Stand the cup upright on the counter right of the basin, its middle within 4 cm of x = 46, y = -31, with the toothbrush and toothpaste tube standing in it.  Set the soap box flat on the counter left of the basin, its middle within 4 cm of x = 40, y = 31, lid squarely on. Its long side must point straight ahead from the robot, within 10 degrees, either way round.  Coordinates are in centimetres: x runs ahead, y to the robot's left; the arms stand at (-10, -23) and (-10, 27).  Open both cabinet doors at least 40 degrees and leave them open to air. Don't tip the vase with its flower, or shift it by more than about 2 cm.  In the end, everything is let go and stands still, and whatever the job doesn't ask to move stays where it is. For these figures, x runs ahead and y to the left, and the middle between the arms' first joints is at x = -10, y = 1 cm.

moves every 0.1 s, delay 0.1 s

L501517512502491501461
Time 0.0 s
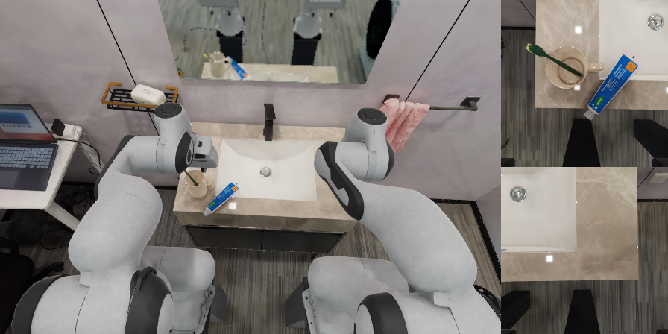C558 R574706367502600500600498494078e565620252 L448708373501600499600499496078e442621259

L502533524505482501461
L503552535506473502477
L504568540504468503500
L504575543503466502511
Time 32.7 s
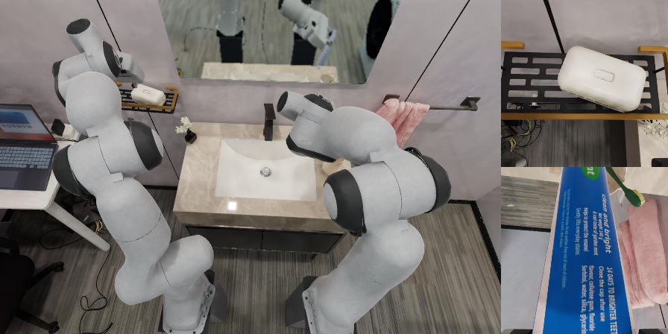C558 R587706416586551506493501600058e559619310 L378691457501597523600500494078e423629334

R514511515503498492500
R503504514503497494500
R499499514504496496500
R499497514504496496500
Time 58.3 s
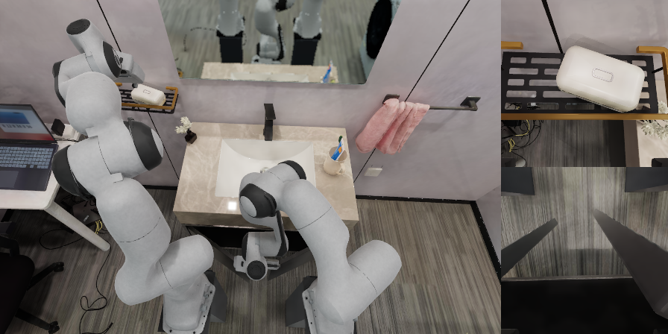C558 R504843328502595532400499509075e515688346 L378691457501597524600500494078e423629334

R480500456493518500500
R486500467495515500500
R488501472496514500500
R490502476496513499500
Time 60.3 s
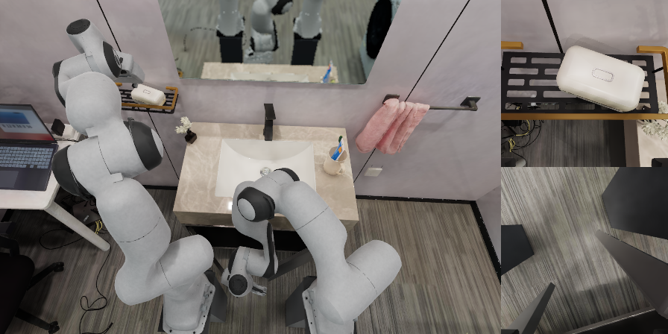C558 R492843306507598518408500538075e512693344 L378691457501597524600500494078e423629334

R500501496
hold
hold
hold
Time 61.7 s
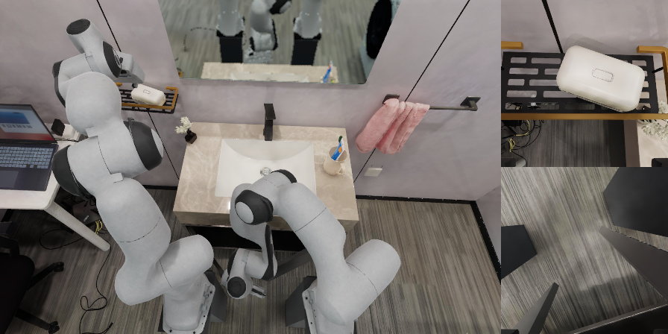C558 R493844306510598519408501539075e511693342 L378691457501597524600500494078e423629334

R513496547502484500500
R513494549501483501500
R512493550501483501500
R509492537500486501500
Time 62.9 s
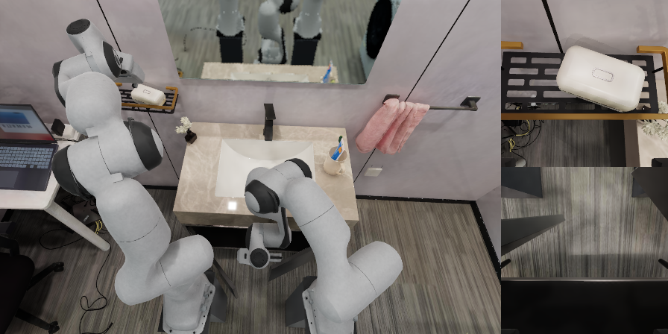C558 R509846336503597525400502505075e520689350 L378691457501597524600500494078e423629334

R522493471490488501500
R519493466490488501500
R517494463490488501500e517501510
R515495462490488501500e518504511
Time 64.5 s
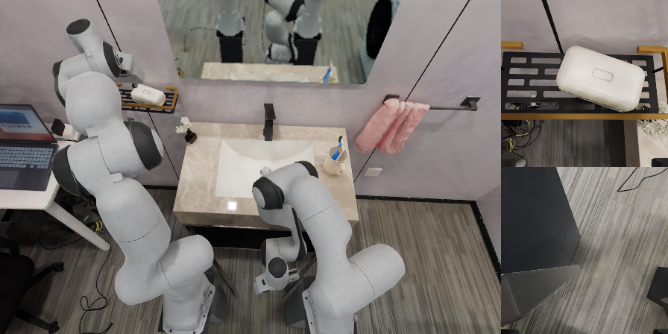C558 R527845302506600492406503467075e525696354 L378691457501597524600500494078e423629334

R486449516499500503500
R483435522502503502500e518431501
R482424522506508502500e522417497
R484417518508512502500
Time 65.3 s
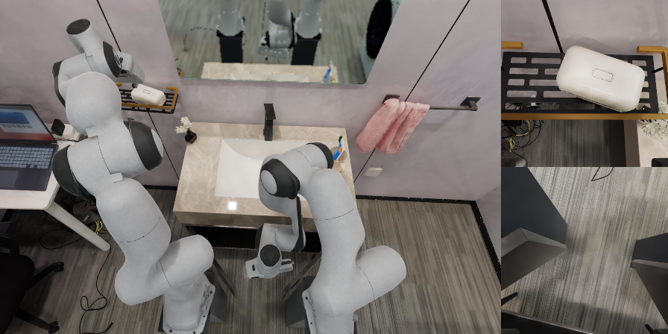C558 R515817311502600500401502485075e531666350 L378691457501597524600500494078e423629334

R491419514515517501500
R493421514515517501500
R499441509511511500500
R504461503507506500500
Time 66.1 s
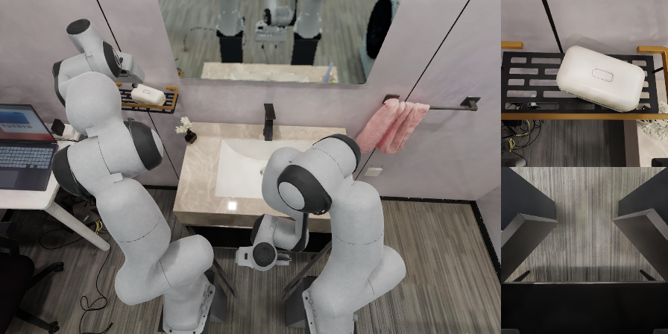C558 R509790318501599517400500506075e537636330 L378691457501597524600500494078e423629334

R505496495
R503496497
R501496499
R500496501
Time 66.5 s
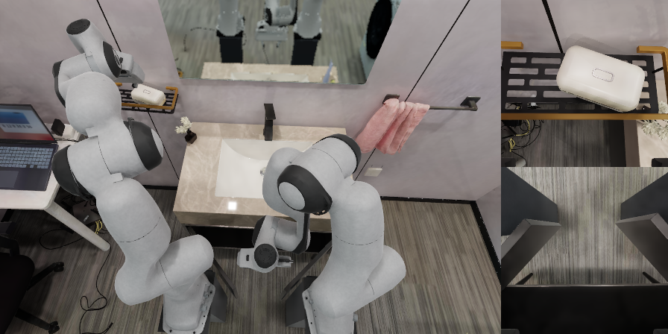C558 R511790316502599516400501507075e537636330 L378691457501597524600500494078e423629334

R499497501
R500498501
hold
hold
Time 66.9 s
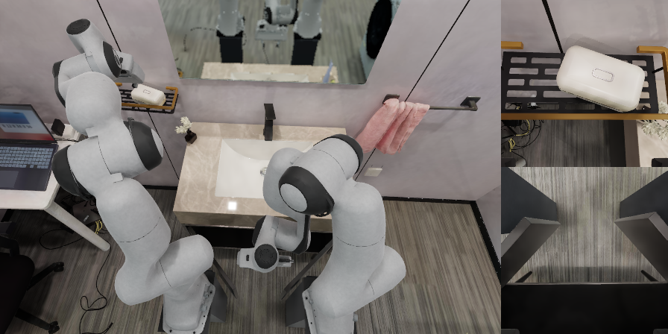C558 R511789317502598517400501506075e537635329 L378691457501597524600500494078e423629334

hold
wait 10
R502490514499505500500 L505506503506494504500
R504478529499509500500 L509512506512488507500
R507465544499513500500 L517521509520480511500
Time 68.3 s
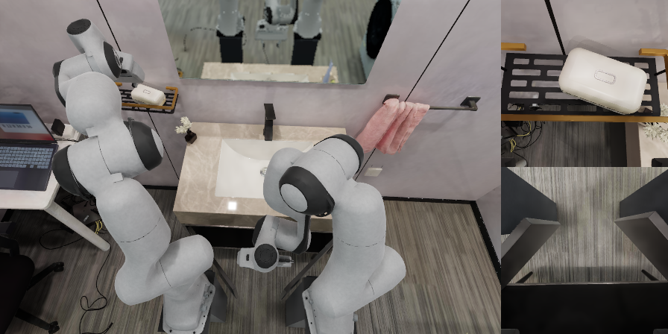C558 R511788317502599517400501509075e538634328 L378691458499596526600502497078e424629334

R508455556501513501500 L524529505524475513500
R514450559502514501500 L526529498524475512500
R519449556502515501500 L524526493523477511500
R529452552502516501500 L517519490519481509500
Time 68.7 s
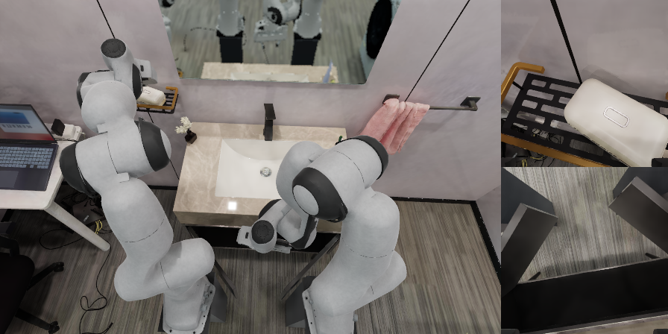C558 R511779333506599515403502526075e546627322 L384699466476586544596515523078e429628335

R536456550502517501500 L511513490516484507500
R545462548501518501500 L508509491514487505500
R551467546501519501500 L506508494512488504500
R556472544501519501500 L506511498511489504500
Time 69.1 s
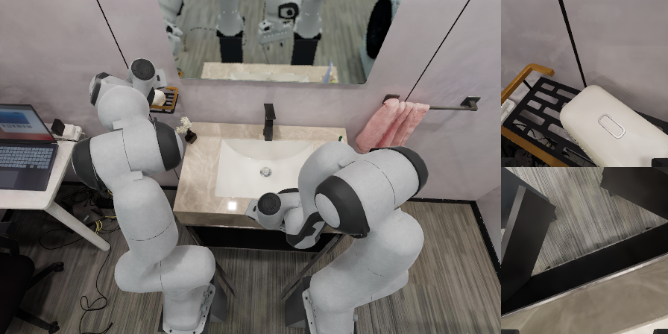C558 R520768349509599514411502545075e555620311 L388703465459575552589519542078e435628336

R559476543501520500500 L507514501511490504500
R561478540501520500500 L507516503509492504500
R562479538501520499500 L506516505508493503500
R565480532501521499500 L504514506507494503500
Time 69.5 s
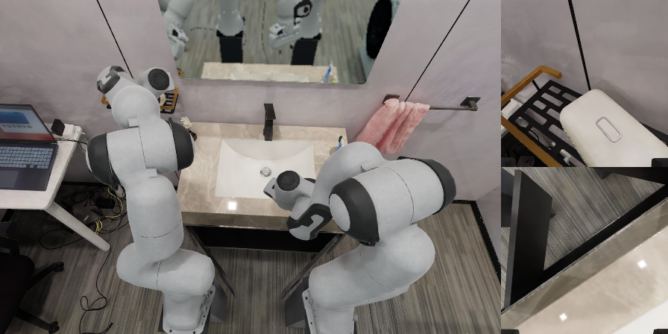C558 R537761363511599511423501564075e561617306 L391706465450567554582518554078e441629338

R568481527501521499500 L502511507507495503500
R571482519501521499500 L501510510507495504500
R573483512501521499500 L502510512507495504500
R574484503501521499500 L505512515508494504500
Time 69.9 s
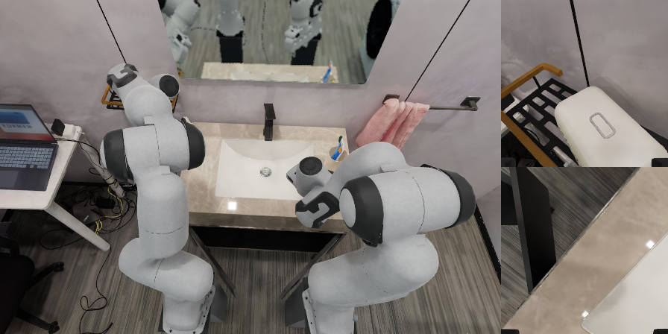C558 R557757371514599509441501581075e566616302 L393709466445562555578517560078e447632341

R574485497501521500500 L507514517508493505500
R569486493501519500500 L509517520509492506500
R565487491500518500500 L510519522509491507500
R543490492500511500500 L506514518507493506500
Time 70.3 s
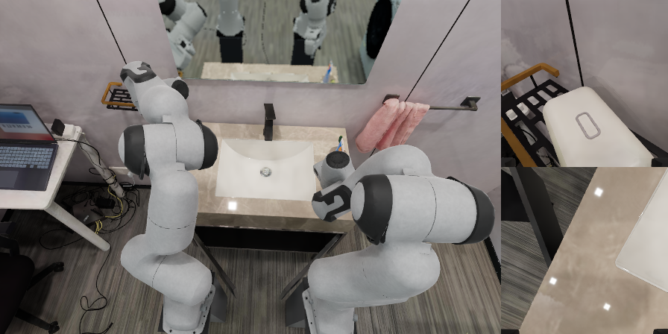C558 R579755372517598506462501592075e570616299 L397713470439557555573514566078e454636346

R523492495500505500500 L501508513505496505500
R507493498 L496502508503498504500
R501494500 L491497504502499502500
R500494500 L491496501
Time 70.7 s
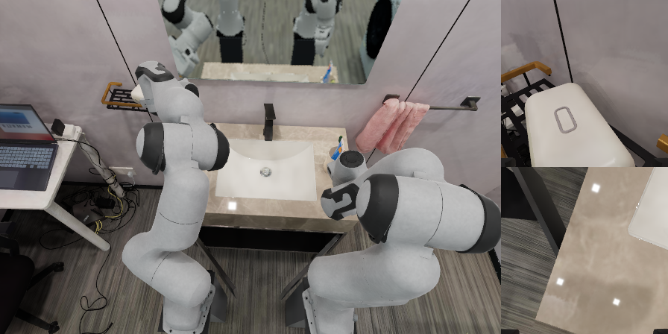C558 R587754371517598504470501595075e572615297 L399717473435552555570514570078e459641350

R500494500 L492496501
R500495500 L495499501
R499496500
R499498499 L501503501
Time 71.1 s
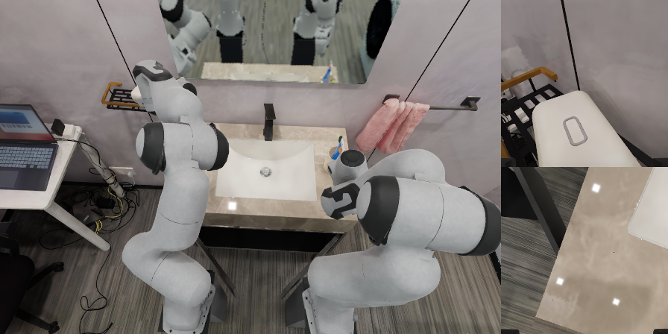C558 R587753371517598505469501595075e572615296 L397715473433551555569514571078e459642350

L502503501
L502502501
hold
hold
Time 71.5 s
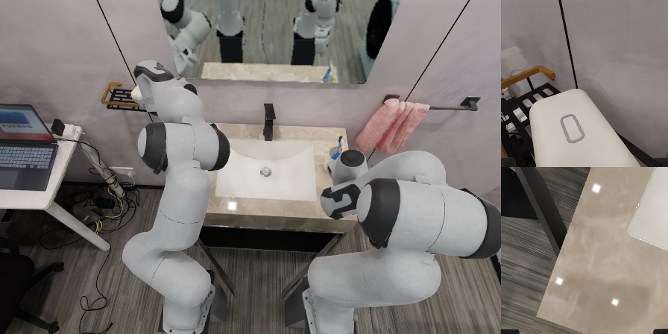C558 R587752370517598505468501595075e572615295 L398716474434551555569514571078e460642350

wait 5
L500504502
L499509504
L499512504
L498515505
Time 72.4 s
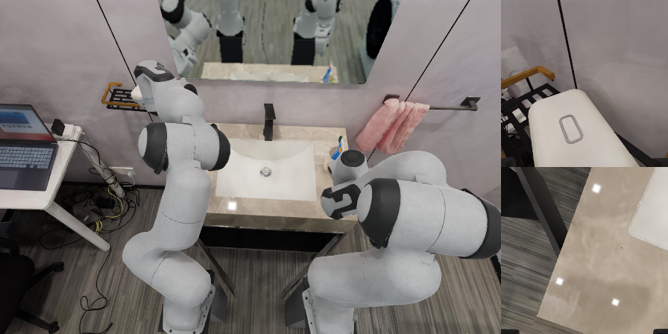C558 R587752370517598505468501595075e572615295 L398717474434551555569514570078e460643351

L497515505
L496515505
L496514504
L496513504
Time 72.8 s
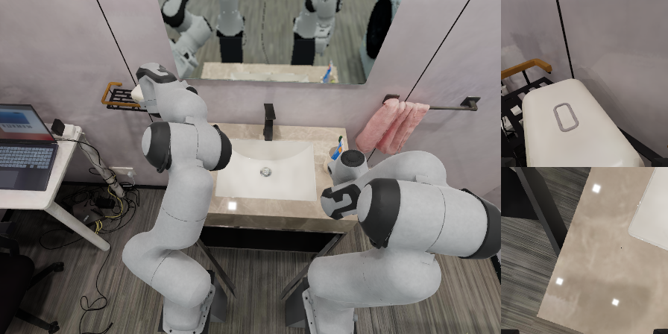C558 R587752370517598505468501595075e572615295 L398721474434551555569514571078e461645352

L496509504
L496505504
L497502503
L497501503
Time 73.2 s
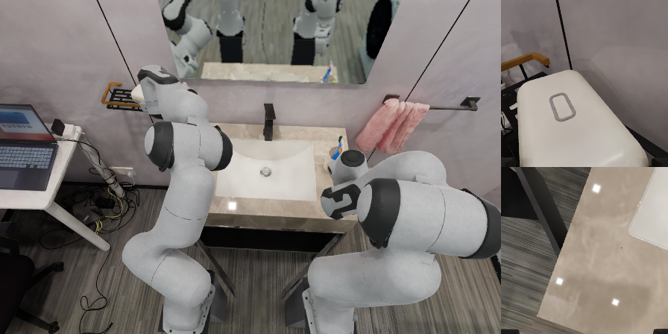C558 R587752370517598505468501595075e572615295 L397723475434551555569514571078e461647354

L497500502
L497501502
L498501501
hold
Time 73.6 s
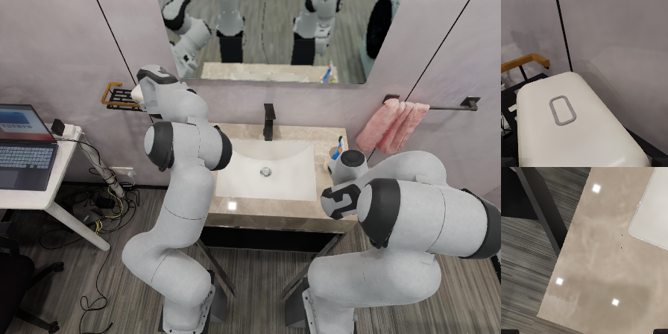C558 R587752370517598505468501595075e572615295 L397723475434551555569514571078e461647354

hold
hold
hold
hold
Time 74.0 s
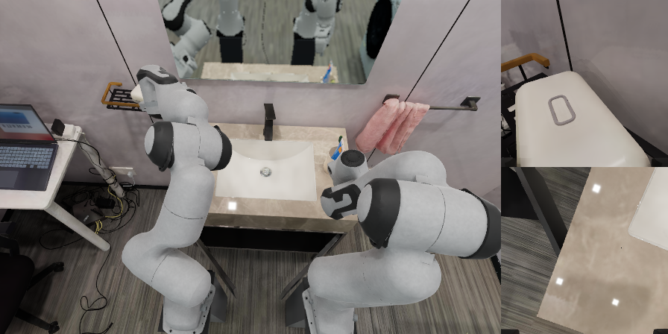C558 R587752370517598505468501595075e572615295 L396723475434551555569514571078e461647354

hold
L501500500500500500495
L501500500500500500495
L501500500500500500494
L501500500500500500495
L500500500500500500495
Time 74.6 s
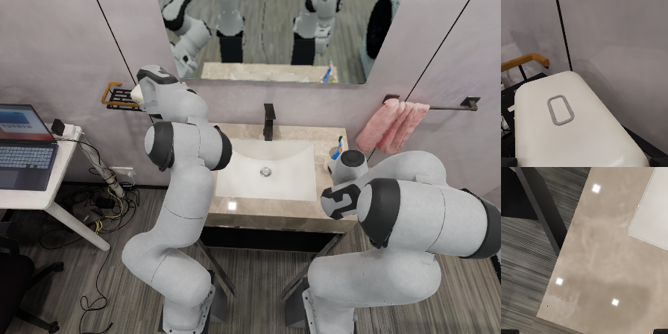C558 R587752370517598505468501595075e572615295 L396723475434551555569514571075e461648354

L500500500500500500507
hold
hold
hold
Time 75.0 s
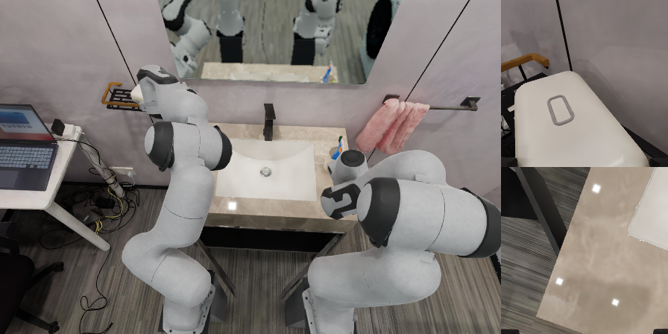C558 R587752370517598505468501595075e572615296 L396723475434551555569514571075e461647354

hold
L500493499
L500486498
L501474492
L501463485
L507462469499497500500
L514466453498495500500
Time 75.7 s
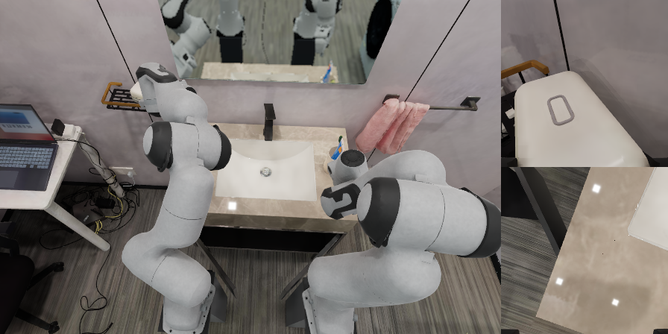C558 R587752370517598505468501595075e572615296 L397719476434549556570513571075e461645353

L524480435497492499500
L532493423496490497500
L536502416496489496500
L536507412496489495500
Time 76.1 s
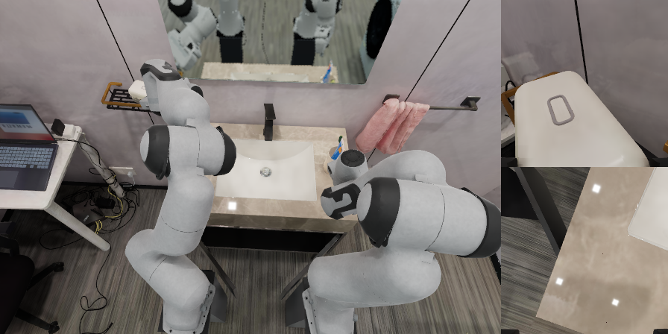C558 R587752370517598505468501595075e572615296 L403711465429547552565514575075e464636342

L536512408497488494500
L537516405497488494500
L539527401496487493500
L541537399495487492500
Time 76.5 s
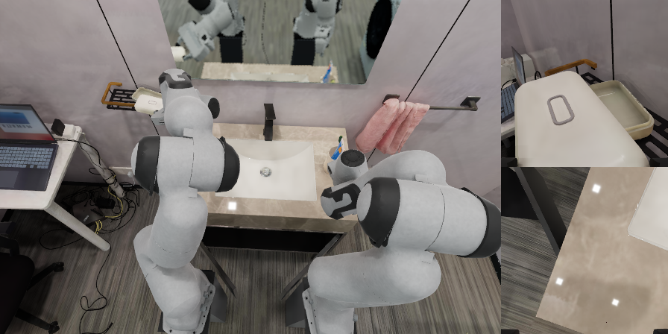C558 R587752370517598505468501595075e572615296 L414711446422545544554512583075e465626327

L540550400495487491500
L538559403495487492500
L535568409495488493500
L534574414494487494500
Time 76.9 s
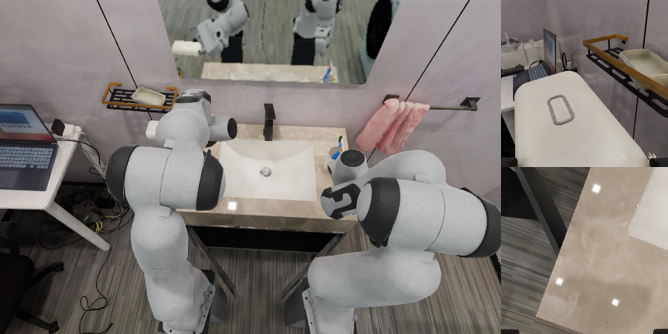C558 R587752370517598505468501595075e572615296 L426722423419548534543508590075e460620317

L532577417494486495500
L530577421495485498500
L527577424496485500500
L526578427496486502500
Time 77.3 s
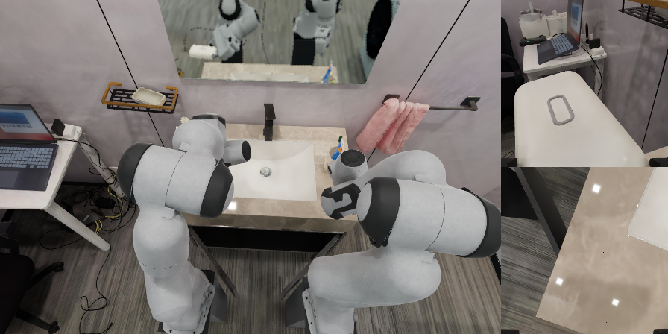C558 R587752370517598505468501595075e572615296 L438741403420555523532507594075e466622316

L518576438496489502500
L511572449496491503500
L502565464496493502500
L496559474497495502500
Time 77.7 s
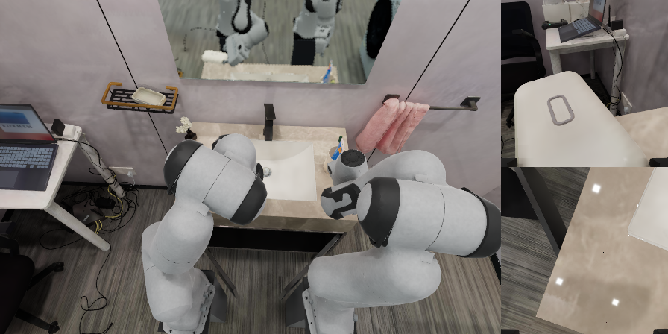C558 R587752370517598505468501595075e572615296 L447762388418555516523507597075e482631320

L494546485497496501500
L494535491497497501500
L496525493498497501500
L497518494498497501500
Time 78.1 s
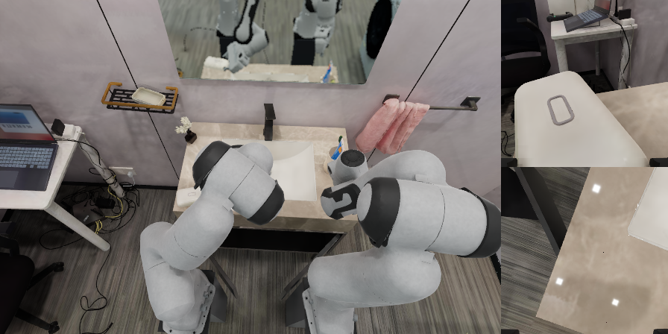C558 R587752370517598505468501595075e572615296 L447775384418555514522508597075e492641325

L498514493498498500500
L498512492498498500500
L498512491498498500500
L497512491498497501500
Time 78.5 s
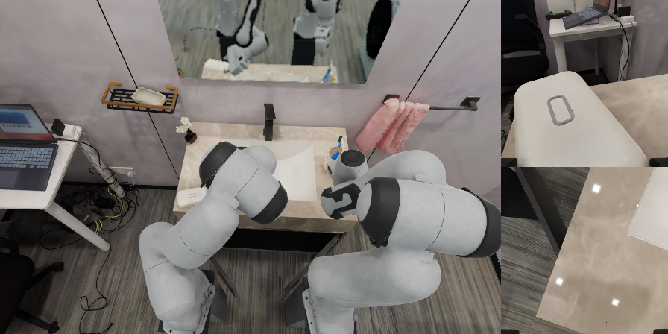C558 R587752370517598505468501595075e572615296 L447778385418555514522508597075e495644327

L497510491497497501500
L497508492497497501500
L497506492498498501500
L497505492498498500500
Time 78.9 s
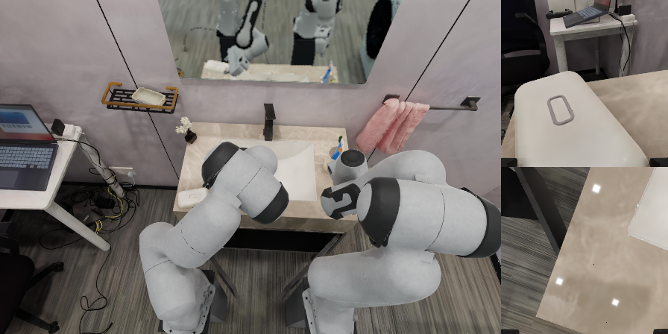C558 R587752370517598505468501595075e572615296 L447780384417555514522508597075e496646328

L497504491498498500514
L497504491498498500500
L496503491497498501500
L497502492
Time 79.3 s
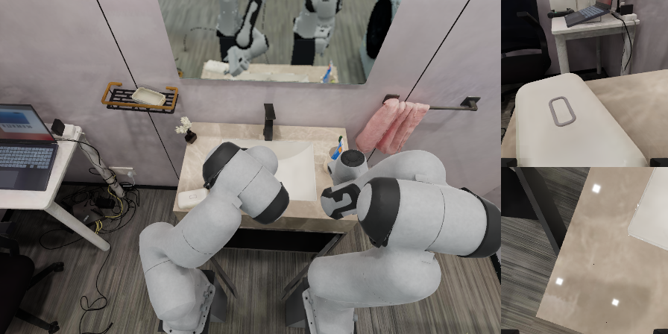C558 R587752370517598505468501595075e572615296 L447780384417555513520508598076e496646328

L498501494
L498500496
L499498497
L500498498
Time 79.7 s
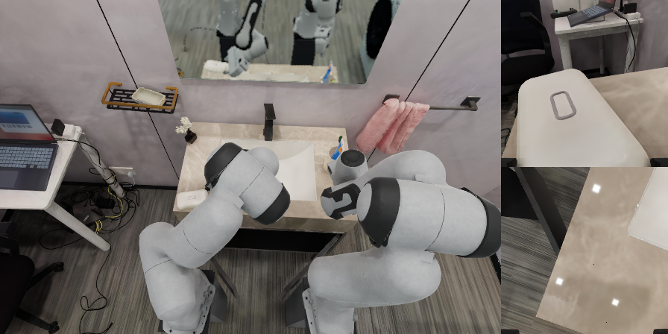C558 R587752370517598505468501595075e572615296 L446781383417554511519510598076e497647328

L500498498
L500498499
L501498499
L501498500
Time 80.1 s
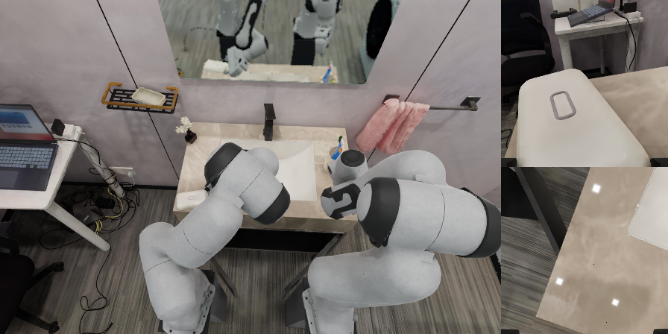C558 R587752370517598505468501595075e572615296 L446781382417554511520511597076e497647328

L501498500
L501498500
L500498500
L500498500
L500498500
L500498500
L500498500
L500498500
L500498500
L500498500
L500498500
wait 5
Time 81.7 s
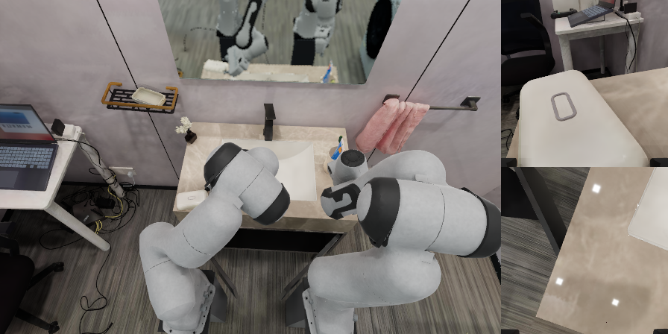C558 R587752370517598505468501595075e572615296 L446781382417554511519511598076e497646327

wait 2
L502494500
L504487500
L507477499
L509470498
L506457510498505497495
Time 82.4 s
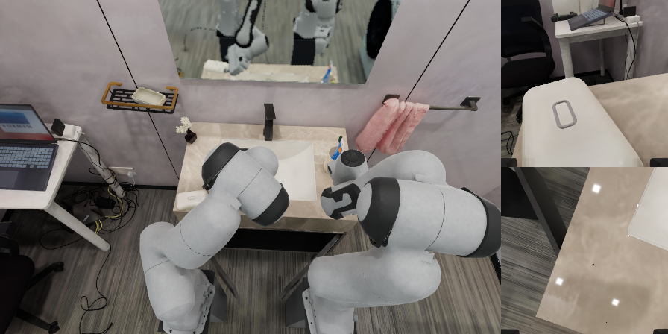C558 R587752370517598505468501595075e572615296 L447777383416553511520511597076e495644326

L503447522495510495495
L496439543492518493494
L490435558489524492494
L487434567487527490494
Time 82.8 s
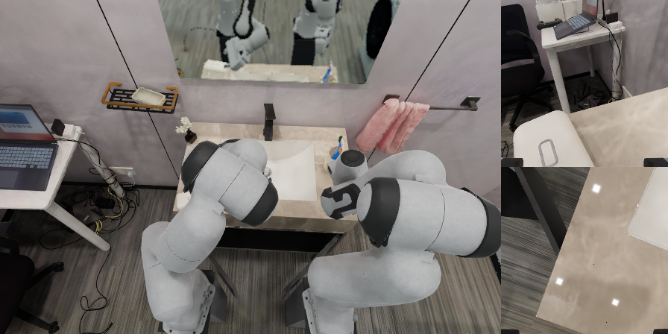C558 R587752370517598505468501595075e572615296 L448763391419556518531515594066e485633321

L486435571486529489494
L487435576487530489494
L487434580488531490494
L482435581488534490494
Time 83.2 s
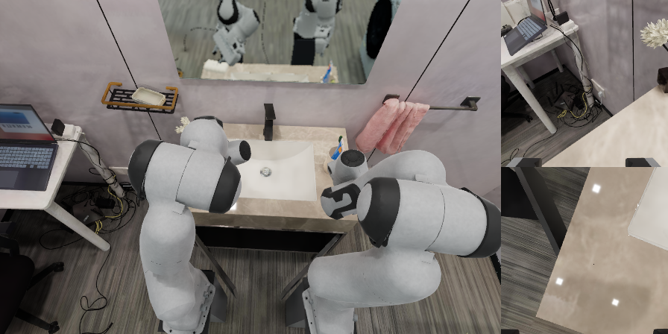C558 R587752370517598505468501595075e572615296 L442745409432568528557525578048e465623319

L479439579488534492494
L482456559492526495495
L480465552493523496495
L490480537496517498494
